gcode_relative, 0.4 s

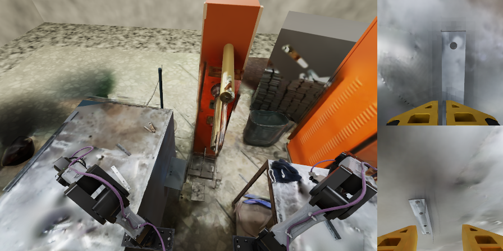R 193 -544 60, -39 -14 -91, 25 -97 4, 33. L 171 533 47, 16 17 -97, 78 -63 2, 2. Camera -94 67 852, 65 4 -76, 9 -100 2

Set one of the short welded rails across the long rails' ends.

T1 G91 G1 X0.5 Y0.0 Z-0.3 A0.2 B0.2 C0.2 S32.2
T2 G91 G1 X0.0 Y0.0 Z0.0 A0.0 B0.0 C0.0 S0.0
